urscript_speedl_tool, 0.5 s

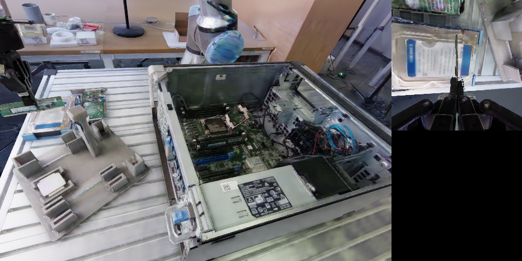R -375 332 376, 12 96 -25, 37 -28 -88, 1. Camera 418, 9 72 69, 99 -12 0

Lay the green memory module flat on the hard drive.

speedl(in_tool([0.002, -0.013, -0.004, -0.03, -0.02, 0.02]), a=5)
rq_move(254)
